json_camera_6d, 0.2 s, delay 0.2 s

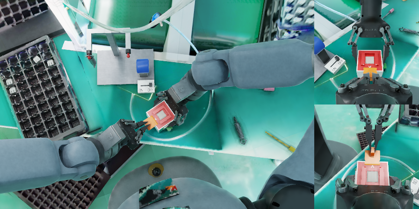R 14 39 1081, -41 44 80, -57 -81 15, 76. L -32 62 1038, 53 -23 82, 57 81 -14, 7. Camera 1129, 0 -18 -98
{"right": {"position": [0.014, 0.039, 1.081], "rotation": [-0.710, 0.391, -0.586, -0.570, -0.808, 0.151], "gripper": 0.076}, "left": {"position": [-0.032, 0.062, 1.038], "rotation": [0.627, -0.541, -0.561, 0.571, 0.809, -0.141], "gripper": 0.007}}

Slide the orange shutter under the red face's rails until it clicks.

{"right": {"position": [0.014, 0.039, 1.081], "rotation": [-0.710, 0.391, -0.586, -0.569, -0.808, 0.151], "gripper": 0.063}, "left": {"position": [-0.023, 0.055, 1.041], "rotation": [0.615, -0.536, -0.578, 0.571, 0.808, -0.142], "gripper": 0.000}}
